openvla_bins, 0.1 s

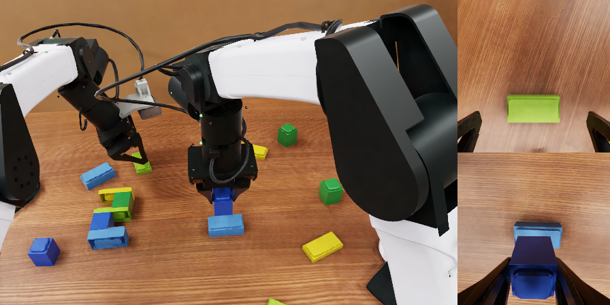R -10 73 607, 0 72 70, 100 -6 7, 30. L -193 -13 761, 41 57 71, 41 58 -70, 93. Camera 543, -3 -75 -66

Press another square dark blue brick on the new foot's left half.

128 129 128 128 129 128 54 128 128 128 128 128 128 254
